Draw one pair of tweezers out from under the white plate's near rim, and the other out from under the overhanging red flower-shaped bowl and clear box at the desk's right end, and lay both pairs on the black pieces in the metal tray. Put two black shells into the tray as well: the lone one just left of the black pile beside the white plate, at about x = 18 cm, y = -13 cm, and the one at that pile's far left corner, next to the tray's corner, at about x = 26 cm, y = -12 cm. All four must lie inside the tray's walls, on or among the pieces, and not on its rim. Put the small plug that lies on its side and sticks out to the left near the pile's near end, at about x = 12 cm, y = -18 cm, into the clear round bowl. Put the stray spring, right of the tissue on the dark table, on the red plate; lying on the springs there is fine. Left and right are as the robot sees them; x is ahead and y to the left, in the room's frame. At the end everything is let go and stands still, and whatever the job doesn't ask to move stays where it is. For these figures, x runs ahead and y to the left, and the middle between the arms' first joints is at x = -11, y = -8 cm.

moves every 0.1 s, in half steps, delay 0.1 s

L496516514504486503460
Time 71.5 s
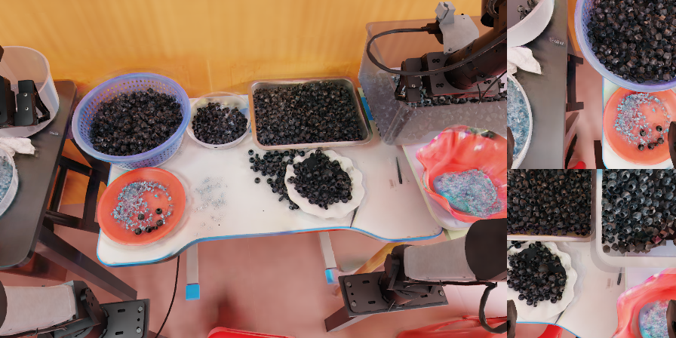C558 R576605357494589544599501512098 L403603338495588548599499513098

L490530527509472505460
L487544533511458508460
L484544528513448508463
L480540525515442508475
L474540525515440508493
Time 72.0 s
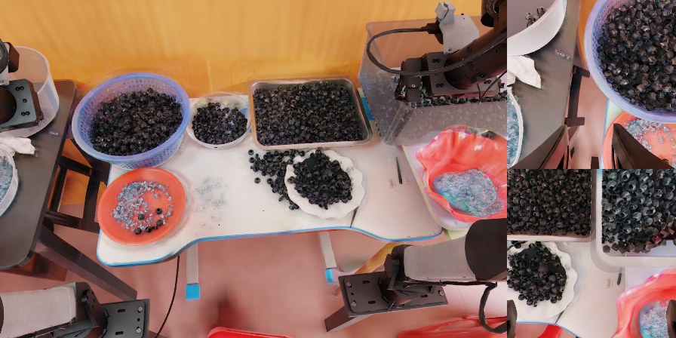C558 R576605357494589544599501512098 L402612346484584551596502528025

L472540524515438508500
L472540526517436510500
L472542528517436510500
L469548530515436510500
L468550530517436510500
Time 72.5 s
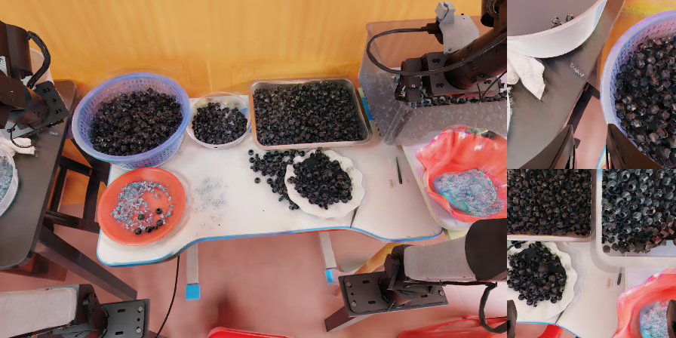C558 R576605357494589544599501512098 L400621354462578550582503557022

L467548532518436513500
L461554531516442512500
L457558532517448510500
L461548521513460510500
L462544513507472507500
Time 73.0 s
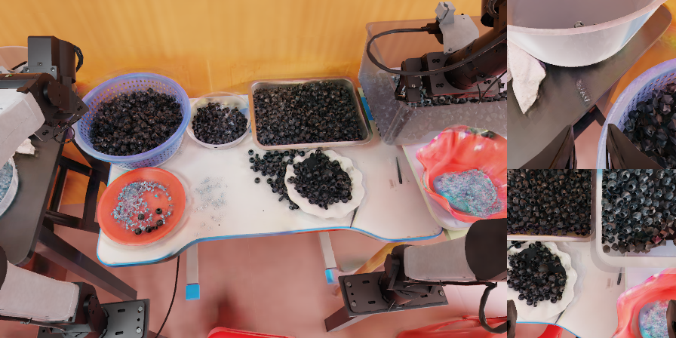C558 R576605357494589544599501512098 L395633363444571541559500580022

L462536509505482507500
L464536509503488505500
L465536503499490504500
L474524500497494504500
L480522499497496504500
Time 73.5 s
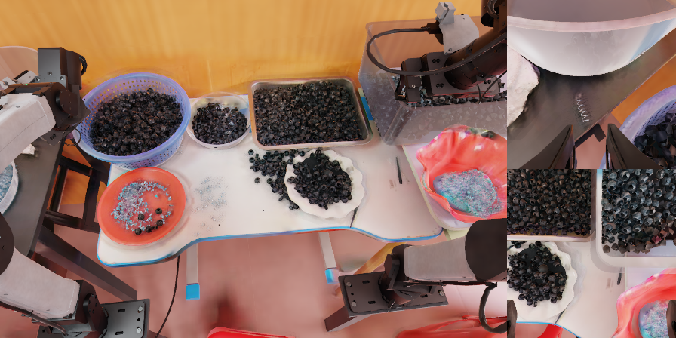C558 R576605357494589544599501512098 L390641367439569539553498585022

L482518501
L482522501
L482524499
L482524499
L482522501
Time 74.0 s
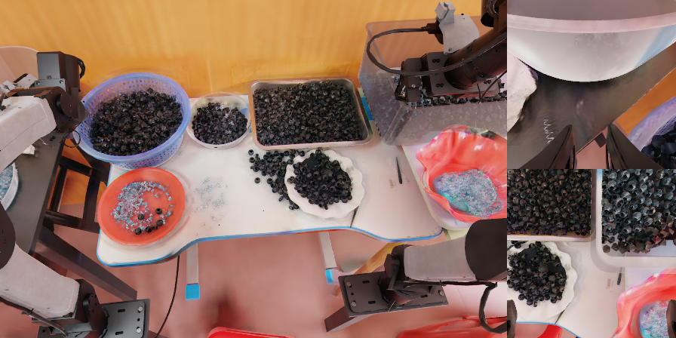C558 R576605357494589544599501512098 L388643368438568539552498586022

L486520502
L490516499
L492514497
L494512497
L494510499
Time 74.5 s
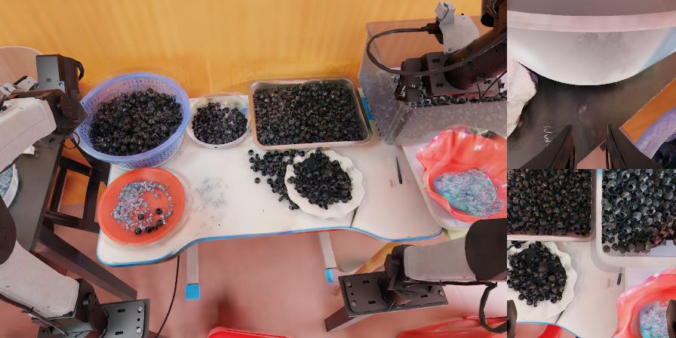C558 R576605357494589544599501512098 L386645368438568538552499586022

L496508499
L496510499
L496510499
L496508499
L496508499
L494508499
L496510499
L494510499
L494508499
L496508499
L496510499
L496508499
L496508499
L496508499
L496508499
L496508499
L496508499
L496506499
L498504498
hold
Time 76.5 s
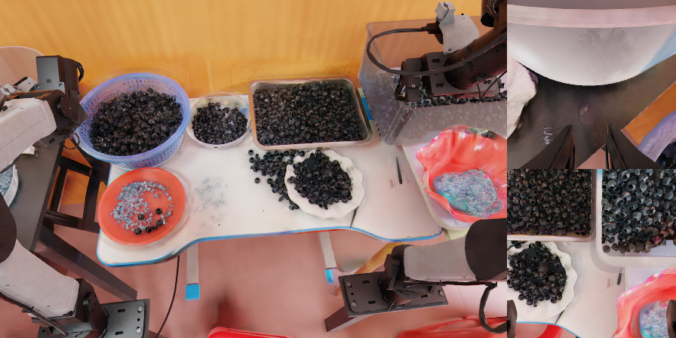C558 R576605357494589544599501512098 L386646368438568538551499586022

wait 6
L496496487
L493492479500498500500
L492486473
L495474479
L497474481506498501500
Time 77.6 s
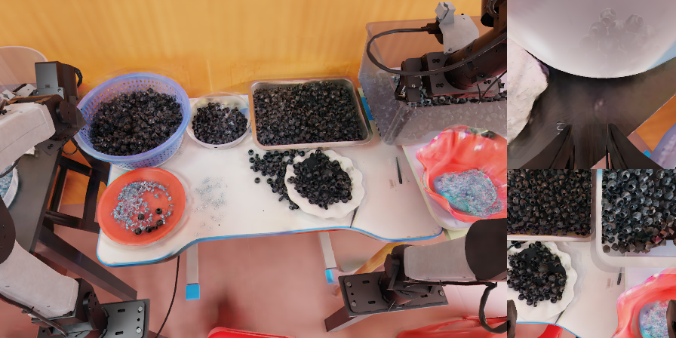C558 R576605357494589544599501512098 L385648365438569536551501586022

L499482482
L497490479
L497490479
L496486483506500501500
L497482492508500501500
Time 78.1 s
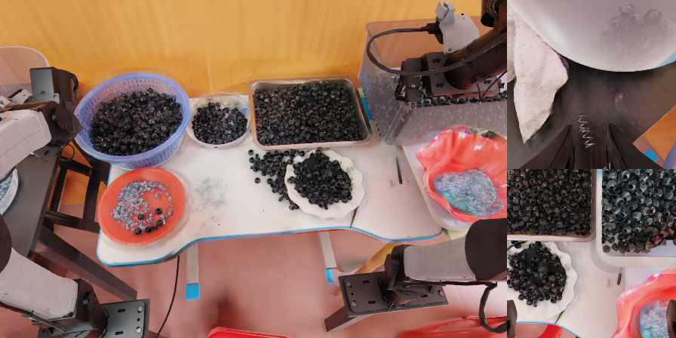C558 R576605357494589544599501512098 L384649362437570535550502587022

L499480496506500501500
L500480498506500501500
L502480498506500501500
L502480498
L502480498
L502480498
L502480498
L500484500
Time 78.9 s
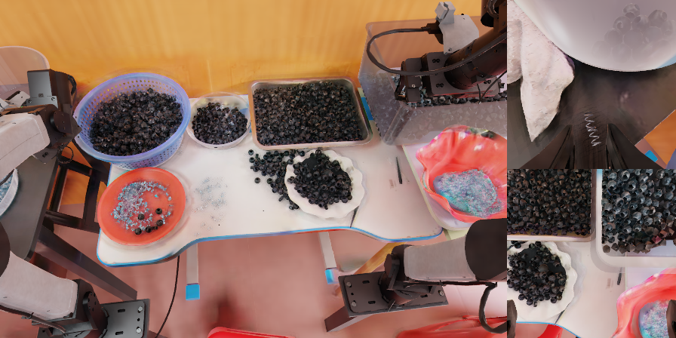C558 R576605357494589544599501512098 L384648361437569536550500587022

L500492500
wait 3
L500504502
L498510502498500500500
L497516504
L495522503494500499500
L495528503492498499500
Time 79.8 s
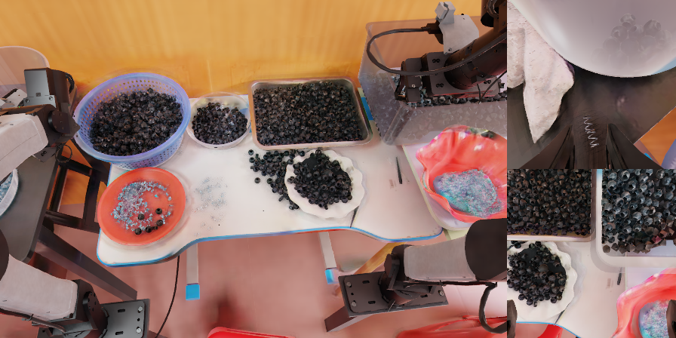C558 R576605357494589544599501512098 L384646361437568537550499587022

L495528503492500499500
L495528503492500499500
L495528505494498499500
L495532505492498499500
L495534505492498499500
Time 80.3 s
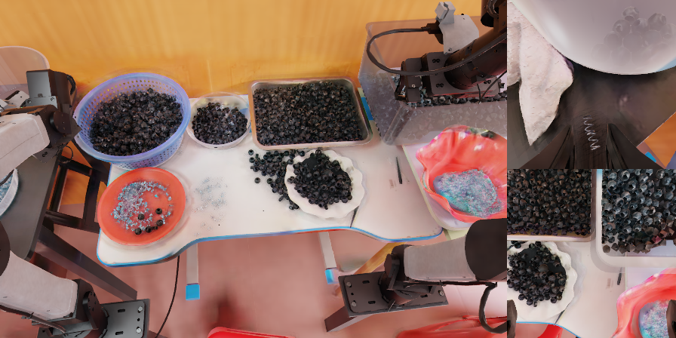C558 R576605357494589544599501512098 L383649361437569536550500587022

L495532503492500499500
L496530501490500499500
L498530500490500499500
L498532498490500499500
L501536496488500498500
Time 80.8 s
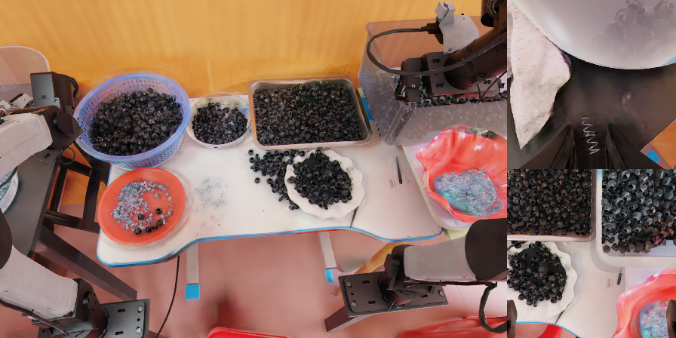C558 R576605357494589544599501512098 L383651362437570534549502587022

L501538496486500496500
L501544494484500496500
L500500500500500500500
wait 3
L500504498498500500495
L500502500498500500495
L500502500498500500490
L500502500498500500491
L500504500500500500493
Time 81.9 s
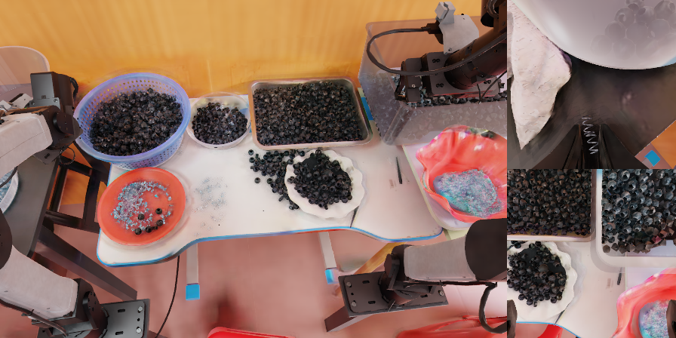C558 R576605357494589544599501512098 L383651361437570534549502587011

L500502500500500500495
L500504500500500500495
L500504500500500500495
hold
L500504500498500500505
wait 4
L507482491
L515462482
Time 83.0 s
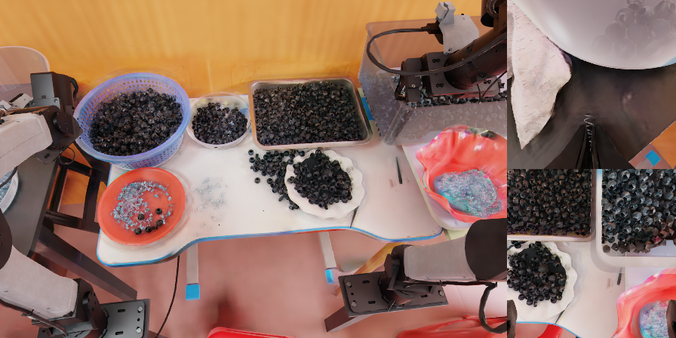C558 R576605357494589544599501512098 L383651361437570534549502587005

L530442474500508498500
L540424475507514497500
L557434482509528493500
L565458483505540493500
L572490476495550489500
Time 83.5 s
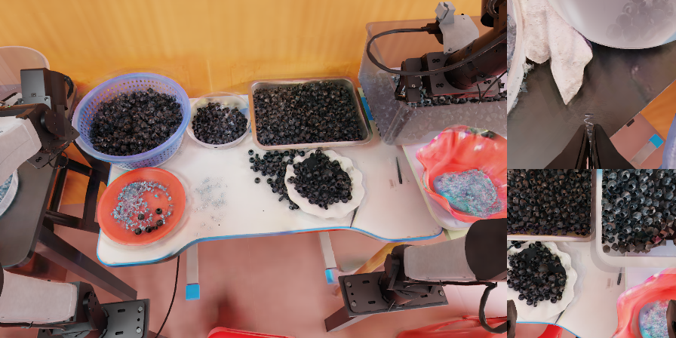C558 R576605357494589544599501512098 L388642353441572536555503583005

L575512468488554488500
L581518471489556490500
L584516476491558491500
L588520476493558493500
L588522476493558493500
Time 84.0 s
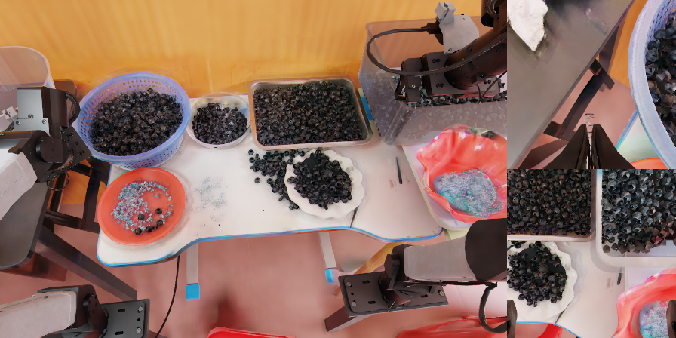C558 R576605357494589544599501512098 L402643346460577549579502562005

L592526477495558495500
L592528479497558495500
L594530481500558498500
L593528483502558498500
L566518489502540498500
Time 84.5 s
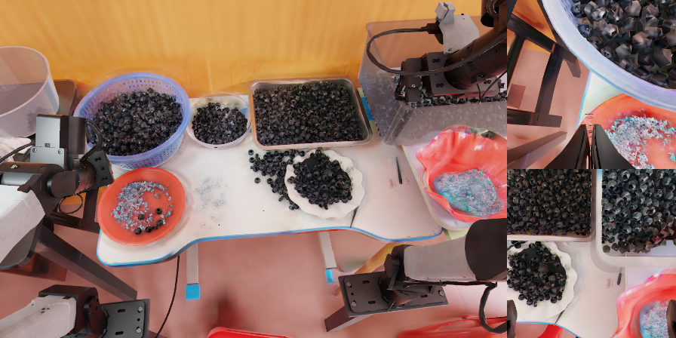C558 R576605357494589544599501512098 L418649340481580557595501530005

L566520487502540498500
L575522486502544500500
L560518488502536500500
L560528490502534498500
L566538491502536498500
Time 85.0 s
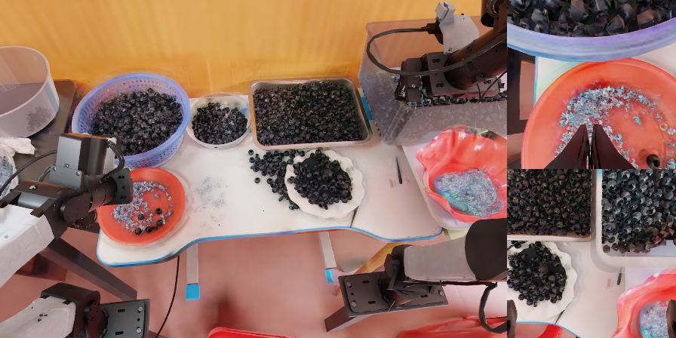C558 R576605357494589544599501512098 L430653337496579561600501505005

L561540486500534500500
L544546492500526500500
L528550500500518500500
L522554499496514499500
L521550497496512499500
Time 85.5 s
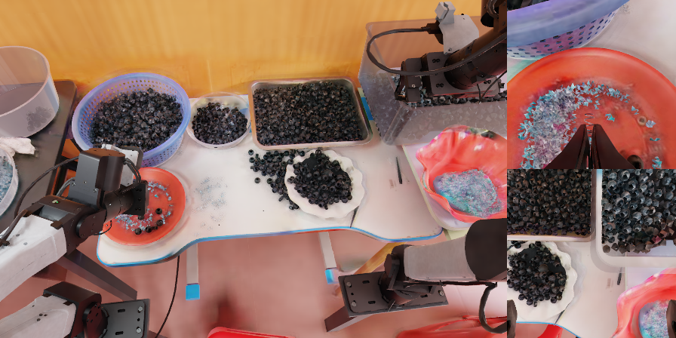C558 R576605357494589544599501512098 L437662337505577563600501490005

L518534499498512500500
L514528498498510500500
L512524500498508500500
L510524499498506500500
L508524499
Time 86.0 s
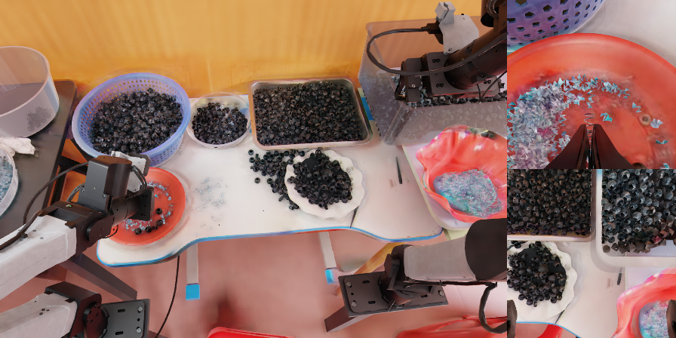C558 R576605357494589544599501512098 L439668337507578562599502487005

L508524499
L508524499
L507520497
L507514497
L506508499
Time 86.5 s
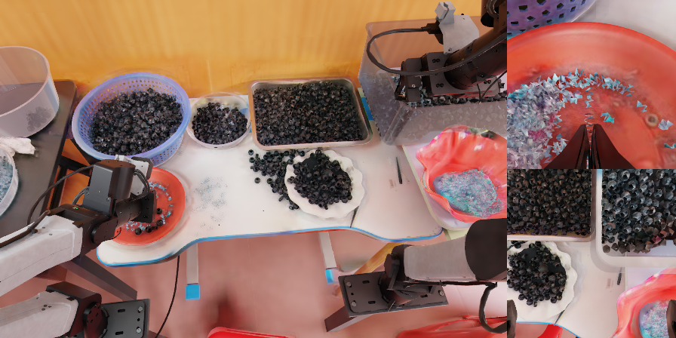C558 R576605357494589544599501512098 L439671337507578562599502486005

L508506499
L508504499
L506504499
L506504499
L506504499
L508504499
L508504499
L506504499
L506504499
L506504499
L508504499
L508504499
L506504499
L506504499
L506504499
L506504499
L506504499
L506504499
L506504499
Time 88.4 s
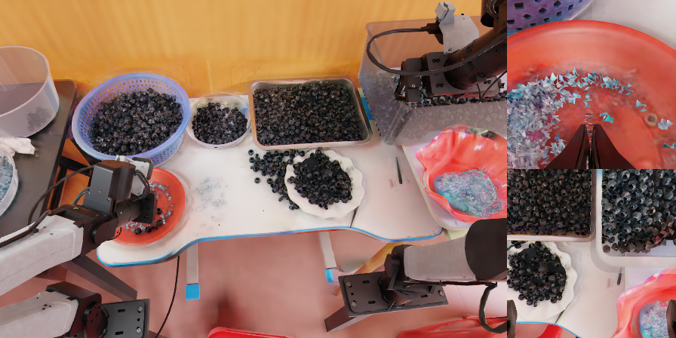C558 R576605357494589544599501512098 L439672337508578562599502486005

L504504499
L504504499
L504504499
L504502499
L504502499498502498515
L504502499498502498515
L506502499500502498509
L506502499
L504502499
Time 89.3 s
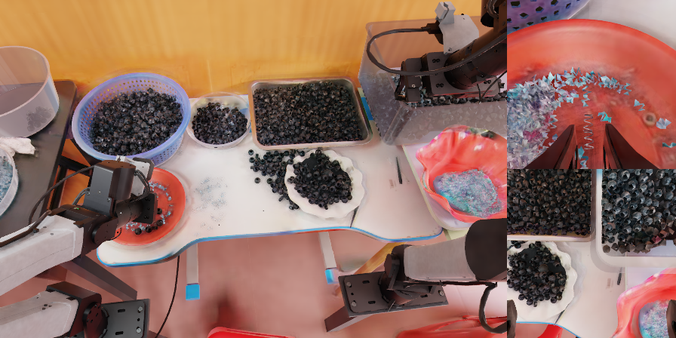C558 R576605357494589544599501512098 L439672337508578562599501485019

hold
L503478494
L502456488
L527420494502508498500
L557386512507518497500
L581400530508524497500
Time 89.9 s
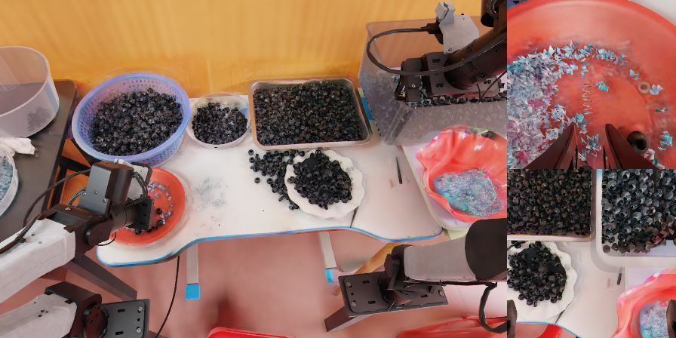C558 R576605357494589544599501512098 L440668332508583556598502482019

L590430535507526497500
L591464529500526500500
L562478519498516500500
L564476519500518500509
L576474523498522500509
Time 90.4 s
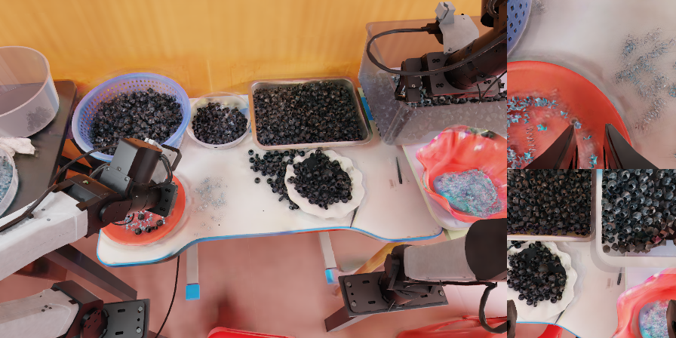C558 R576605357494589544599501512098 L455660336518583553594502465021

L591474527498528500500
L597474526498530500500
L600476524496532499500
L602476523496534501500
L602476523496534499500
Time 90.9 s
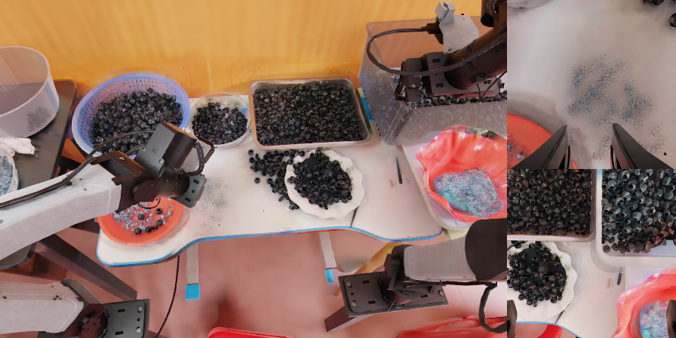C558 R576605357494589544599501512098 L470658340523586545586503450027

L602476521496536499500
L602476521494536499500
L604488523494534499500
L604500523496532497500
L588508519496528497500
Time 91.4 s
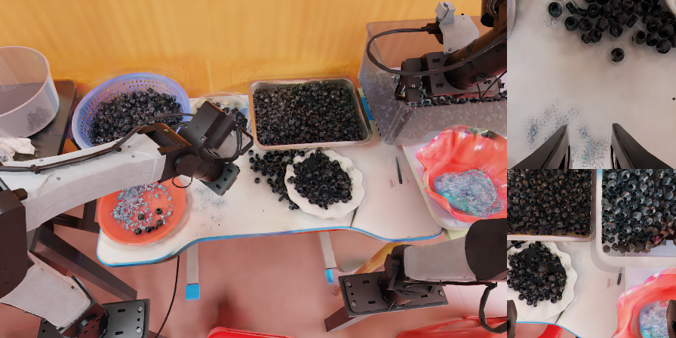C558 R576605357494589544599501512098 L488657344529589535574502433027

L566520515498520498500
L548524515501514496500
L540524514501510496500
L537520511501508496500
L533510511503506496500
